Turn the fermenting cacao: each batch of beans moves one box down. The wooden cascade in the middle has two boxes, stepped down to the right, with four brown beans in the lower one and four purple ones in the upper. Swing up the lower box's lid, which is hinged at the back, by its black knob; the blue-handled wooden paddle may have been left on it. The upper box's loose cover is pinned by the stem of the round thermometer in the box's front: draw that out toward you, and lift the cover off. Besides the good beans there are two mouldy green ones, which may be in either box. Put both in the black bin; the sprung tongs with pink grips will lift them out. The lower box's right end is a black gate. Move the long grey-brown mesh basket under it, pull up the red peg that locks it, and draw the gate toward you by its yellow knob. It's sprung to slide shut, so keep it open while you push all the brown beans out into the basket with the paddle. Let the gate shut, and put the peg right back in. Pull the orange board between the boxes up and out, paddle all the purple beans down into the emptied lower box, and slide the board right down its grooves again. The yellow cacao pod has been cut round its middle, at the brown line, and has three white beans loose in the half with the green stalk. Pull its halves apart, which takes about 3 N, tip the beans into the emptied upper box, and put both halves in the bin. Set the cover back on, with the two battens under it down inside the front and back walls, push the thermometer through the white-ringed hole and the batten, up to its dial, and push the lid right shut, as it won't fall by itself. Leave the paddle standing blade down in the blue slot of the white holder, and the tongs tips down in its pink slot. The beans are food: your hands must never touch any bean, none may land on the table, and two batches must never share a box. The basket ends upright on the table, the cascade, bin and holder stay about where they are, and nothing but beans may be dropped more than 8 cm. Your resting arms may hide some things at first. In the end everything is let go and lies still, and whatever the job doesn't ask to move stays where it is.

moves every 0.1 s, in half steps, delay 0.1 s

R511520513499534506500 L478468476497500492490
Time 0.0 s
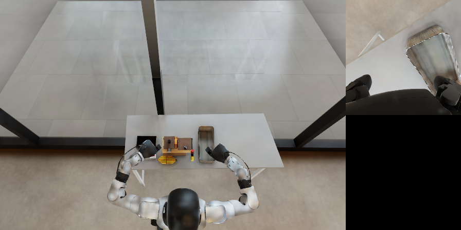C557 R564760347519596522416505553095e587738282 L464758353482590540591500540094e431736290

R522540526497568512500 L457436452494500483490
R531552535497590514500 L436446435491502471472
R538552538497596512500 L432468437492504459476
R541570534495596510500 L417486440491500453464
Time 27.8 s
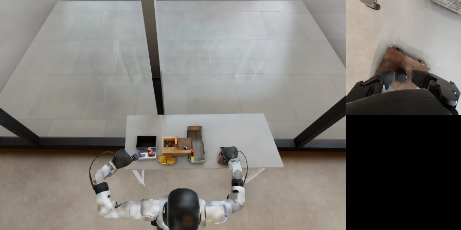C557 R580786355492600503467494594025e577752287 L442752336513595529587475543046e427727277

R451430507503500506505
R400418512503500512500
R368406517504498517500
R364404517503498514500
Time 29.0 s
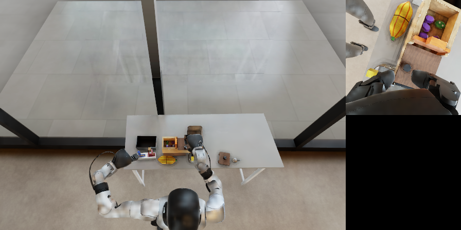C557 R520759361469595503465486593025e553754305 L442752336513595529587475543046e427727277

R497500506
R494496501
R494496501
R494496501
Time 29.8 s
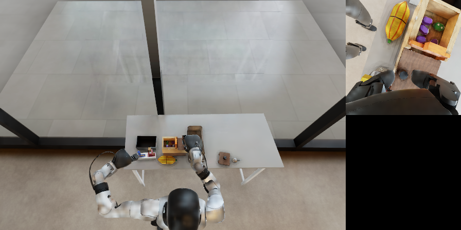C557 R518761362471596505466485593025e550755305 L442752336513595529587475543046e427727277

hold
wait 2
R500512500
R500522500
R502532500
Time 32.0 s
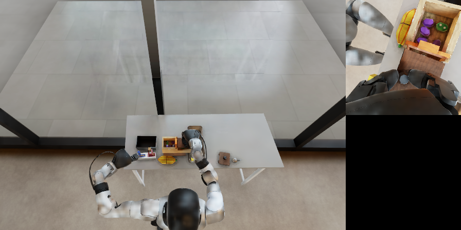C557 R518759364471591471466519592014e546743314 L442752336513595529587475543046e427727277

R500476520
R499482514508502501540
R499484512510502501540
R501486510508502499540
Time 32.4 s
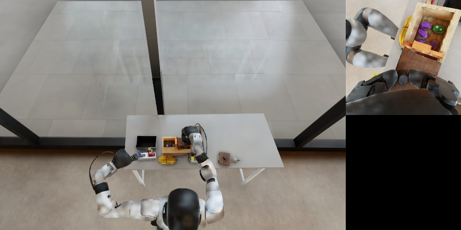C557 R517757367470589464465525591023e544737317 L442752336513595529587475543046e427727277

R502492502502500498530
R502494502502500498521
R502498500500500500515
R500498500500500500511
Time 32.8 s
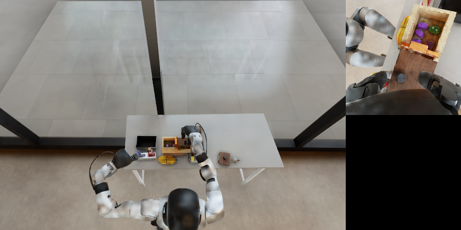C557 R517756368470590467466523591050e544736317 L442752336513595529587475543046e427727277

R500500500500500500508
R500500500500500500507
R500500500500500500506
R500500500500500500506
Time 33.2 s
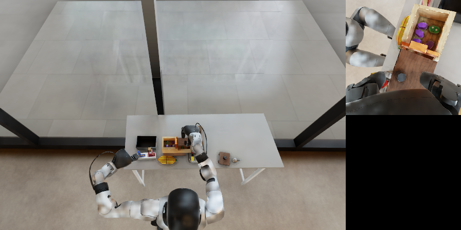C557 R517755368470590467466522591054e545737316 L442752336513595529587475543046e427727277

R501500494522494500505
R499502488546490501505
R498498484564486500505
R491490485568484501505
R493496487570490499505
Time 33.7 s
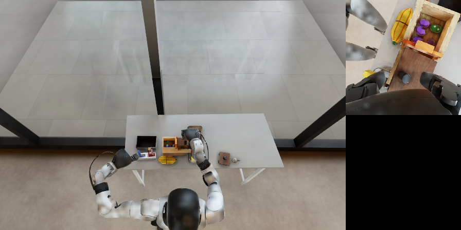C557 R518757365471595488461499592054e549747312 L442752336513595529587475543046e427727277

R493510489570494499505
R495506493548498501505
R496496498524498500505
R498484520520500500505
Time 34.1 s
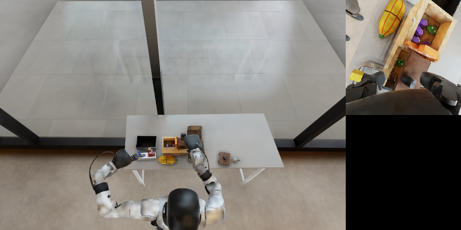C557 R517758364471593521458468585054e552756304 L442752336513595529587475543046e427727277

R500484538524500500505
R502474544520500500505
R500464542510500501506
R498462540506500503505
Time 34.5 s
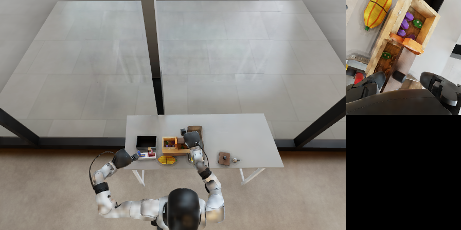C557 R517754370473591532457459580055e552754306 L442752336513595529587475543046e427727277

R500466542506502505505
R499476546506500505505
R501480550506500503505
R501492550502500502505
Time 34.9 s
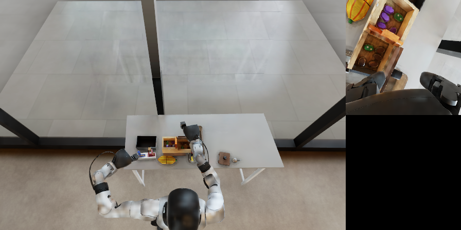C557 R517746378473589537457454578055e549748311 L442752336513595529587475543046e427727277

R499500548498500504505
R499506530498500504505
R501508512498500504505
R500506502498500502505
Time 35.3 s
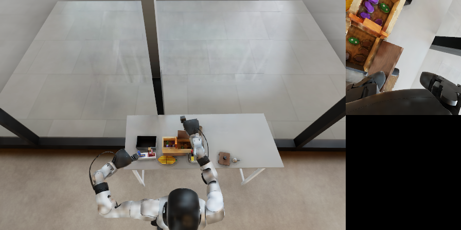C557 R517745386473588538457453577055e547742314 L442752336513595529587475543046e427727277

R498506500
R498506500
R500506500
R500506500
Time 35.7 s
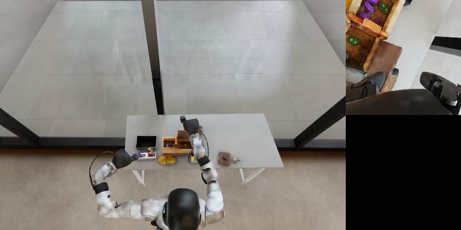C557 R517745386472588538457453577056e547742314 L442752336513595529587475543046e427727277

R500506498
R500504498
R500504498
hold
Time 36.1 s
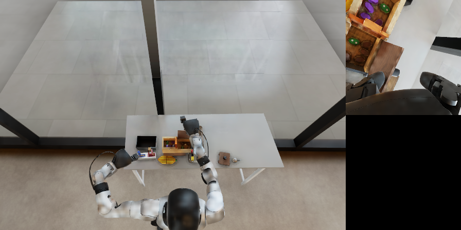C557 R517746386472588537457454578056e547742314 L442752336513595529587475543046e427727277

hold
hold
R501482494 L548484527514520519500
R503468490 L595468554528542539500
R505458486 L617492576533550551500
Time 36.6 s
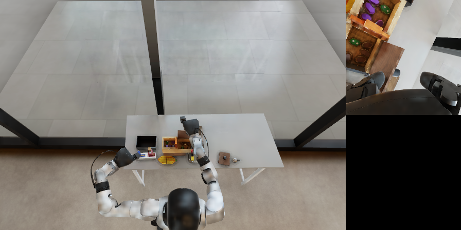C557 R517745385472589537457454578056e547742314 L446749339510593534591477536046e428728280

R507454487 L609532581527546551500
R542484460482504518496 L571596579512530537500
R577520433462508535500 L535632576503516526500
R595538413451508547490 L501602546498504518500
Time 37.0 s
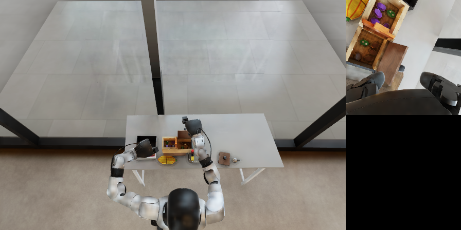C557 R522743380468590530461459582056e551744313 L465754354501587550600494507046e433733295

R591538410449506549491 L494546522501500512500
R591536410449506551485 L495508506503500506500
R593540411449508551488 L504498504
R597542409449508551485 L506498503
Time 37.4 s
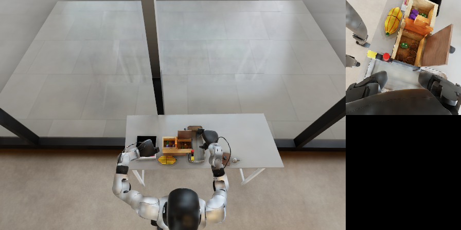C557 R539753363443582502475481595046e562753302 L464764358496587549600501508046e436738299

R597542411449508549489 L508496503
R562522444469504533493 L506496503
R528504477488502517500 L504496502
R509496495 L504498502
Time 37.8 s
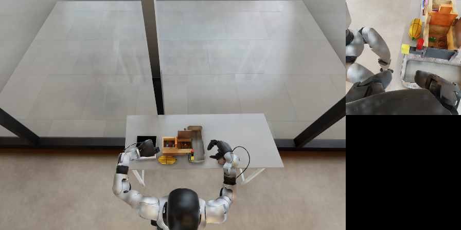C557 R552759350425564486482501598035e570756293 L464764358495587549600501507046e436738299

R506500497
R506502499
R506502499
R504502498
